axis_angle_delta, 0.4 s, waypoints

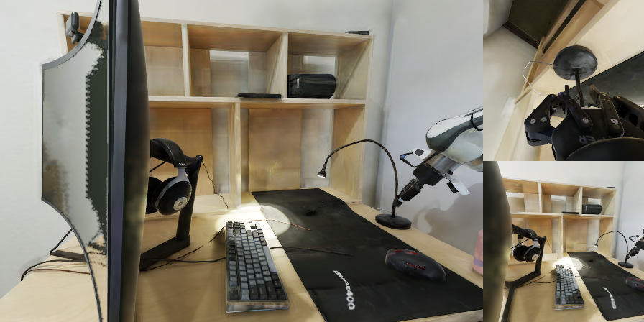R 684 -303 89, 39 36 -85, -67 74 0, 49. Camera 18 407 375, 97 -16 -16, -16 -99 0

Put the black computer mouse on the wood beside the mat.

position: -2.7 -1.3 4.6; rotation: -0.64 0.73 0.25 0.4; gripper: 4.8
